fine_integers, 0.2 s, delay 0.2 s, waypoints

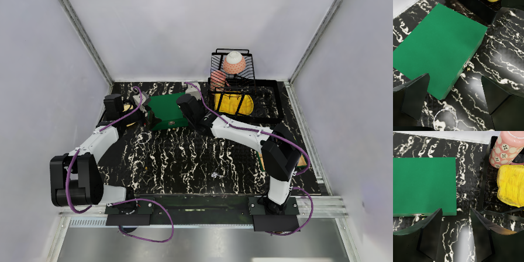R 399 38 196, 91 12 -39, 15 -99 3, 46. L 376 215 169, 63 -68 -37, -74 -67 -4, 84. Camera -116 3 849, 51 2 -86, 1 -100 -2
39920,3759,19558,-25649,-2138,-16982,4564,37646,21528,16937,20868,-9664,14378,8357

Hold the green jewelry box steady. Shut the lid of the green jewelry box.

40086,3904,19453,-25620,-2151,-16929,4614,34835,22125,17664,21074,-9248,13624,8314
